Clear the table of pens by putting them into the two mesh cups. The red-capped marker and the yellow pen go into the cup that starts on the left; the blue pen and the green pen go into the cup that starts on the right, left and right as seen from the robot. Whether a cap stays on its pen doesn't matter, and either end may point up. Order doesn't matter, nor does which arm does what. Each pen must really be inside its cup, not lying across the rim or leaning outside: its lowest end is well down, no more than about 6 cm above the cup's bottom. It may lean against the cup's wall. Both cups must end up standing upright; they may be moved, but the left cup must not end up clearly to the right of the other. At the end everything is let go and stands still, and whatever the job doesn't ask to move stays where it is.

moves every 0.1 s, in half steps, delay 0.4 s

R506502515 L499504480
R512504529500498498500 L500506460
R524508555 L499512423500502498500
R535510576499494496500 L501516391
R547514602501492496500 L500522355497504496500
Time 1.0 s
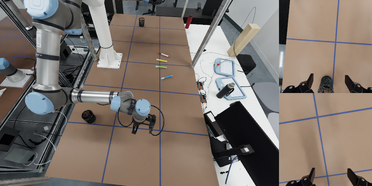C557 R495708317488599504474501404088 L553698729503600507495507400087

R556518621501488494500 L500526326497506496500
R565520642501486492500 L499528306497508496500
R570520656501482490500 L497530292497508494500
R574522665500480488500 L500532284497508494500
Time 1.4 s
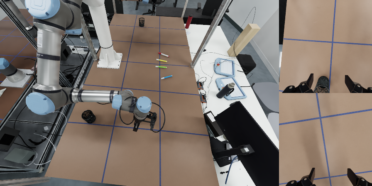C557 R498709324489599503475500403088 L553700719503600507495507400087

R576522669500480488500 L499532278495510495500
R577522671500478486492 L499532276495510493492
R577522671500478486492 L499532276495510493492
R577524673500476486488 L499532276495510493488
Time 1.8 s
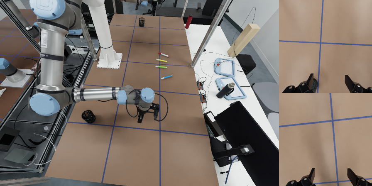C557 R506711341492600503481501402088 L553704696505600506492506401087

R577524673502474486488 L498532274495510493488
R577524673502474486490 L498532274495512493491
R577524675502474484492 L498532274495512493492
R577522675500474484491 L496532274495512493492
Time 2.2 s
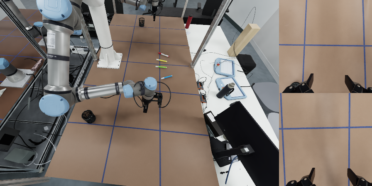C557 R515714361497600502490502401081 L553708670508600504488505401080

R577524673500474484492 L496532274495512493492
R577524673500474484492 L496532274495512493492
R577526673500474486493 L497534276495510493492
R577526673500476486491 L497534278495510493491
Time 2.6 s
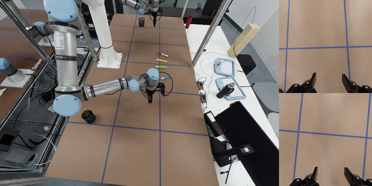C557 R525717381503600503501503400072 L554712643511599502484504401071

R577528673500476486492 L497536278495510493492
R577530671502476486494 L497536278495510493495
R579532671502478486495 L499538278495510495495
R579534671500478488500 L499540278497508494500
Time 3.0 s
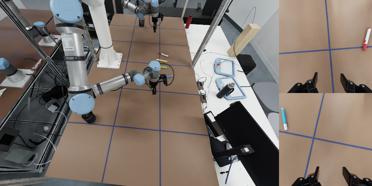C557 R534720401509600503512502401064 L553716617514599499479502402063

R579536671500480488500 L499542278497508494500
R578540669501482490500 L501546278497508494500
R578544667501484490500 L501548280497508494500
R575548657501486492500 L504554285497506496500
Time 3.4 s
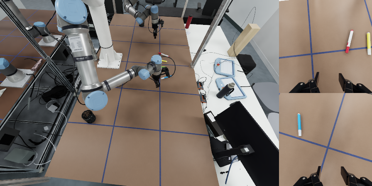C557 R544724422514599505521502402059 L553721590517599497475501403058

R571550647501490494500 L505558291497506496500
R564552624499492496500 L508564315
R555554605 L509566337
R543550579 L511562377
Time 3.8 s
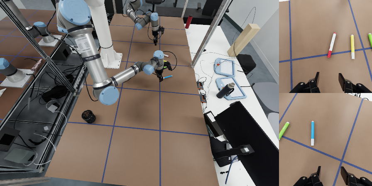C557 R553729441518598506529500404059 L554726564519598495472501404058

R534548556 L512560411
R521534535 L510542444
R513522522 L507528467
R506512513 L503516481
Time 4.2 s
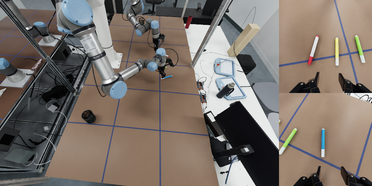C557 R561735456520598506531500405059 L555734543520598495471501404058

R503506508 L500508488
R501504506 L499502492
R501502504 L499500494
hold
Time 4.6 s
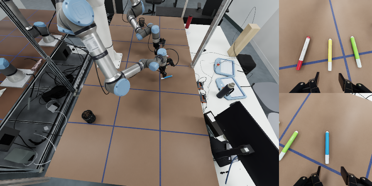C557 R563739459520598506532500405059 L556739537520598494470501404058

hold
hold
hold
hold
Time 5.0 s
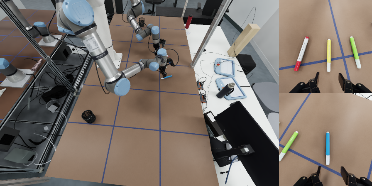C557 R563739460520598506532500405059 L556740536520598494470500404058

hold
R511510505500500500495 L510510499500500500495
R522520511500500500495 L521520493500498500495
R537540517500500500486 L537542489500498500486
R548558524500500500486 L548560483500498500486
R548568524500500500484 L550570483500498500484
R543574520500500500484 L546576485500498500485
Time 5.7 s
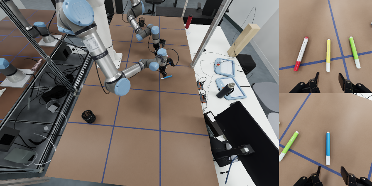C557 R564740460520598506532500405059 L557740536520598494470500404058

R533564516500500500491 L537564489500500500493
R522554511500500500493 L527552494500500500494
R513538506500500500460 L518536497500500500462
R508524503500500500462 L512524498500500500462
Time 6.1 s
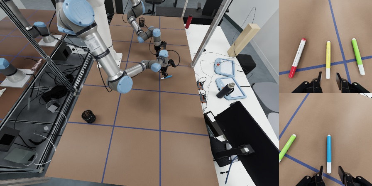C557 R569747463520598506532500405044 L561747534520598494471500404044

R504514501500500500463 L506514499500500500462
R502508502500500500463 L504508499
R500504500500500500476 L502504500500500500478
R500502500500500500486 L502504500500500500485
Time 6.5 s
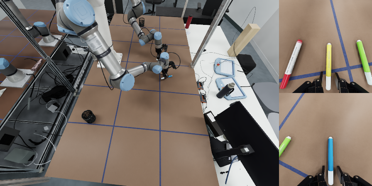C557 R572753464520598506532500405038 L564753533520598494471500404037

R500502500500500500486 L500504500500500500485
R500502500500500500486 L500504502500500500485
L500504502
L500504502
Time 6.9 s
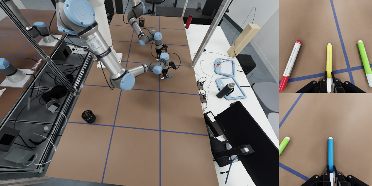C557 R573753464520598507532500405014 L565754532520598494471500404014

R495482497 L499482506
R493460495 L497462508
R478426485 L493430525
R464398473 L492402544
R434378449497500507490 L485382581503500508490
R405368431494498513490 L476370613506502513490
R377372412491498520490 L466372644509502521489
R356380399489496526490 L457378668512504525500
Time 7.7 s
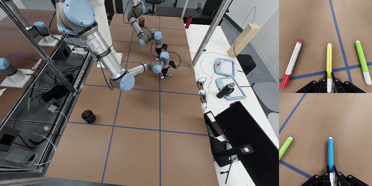C557 R571748464520598507532500405014 L564749533520598494471500404014

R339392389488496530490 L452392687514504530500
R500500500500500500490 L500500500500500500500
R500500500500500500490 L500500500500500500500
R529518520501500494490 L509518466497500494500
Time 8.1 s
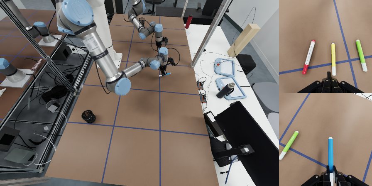C557 R559733456514599504533499406014 L561734547514599496470501405000

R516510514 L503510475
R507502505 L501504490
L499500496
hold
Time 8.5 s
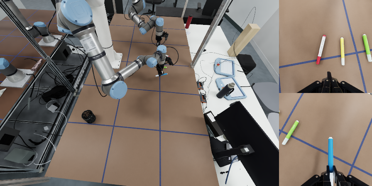C557 R554730452511599503534499406014 L560730553510599498469501405000

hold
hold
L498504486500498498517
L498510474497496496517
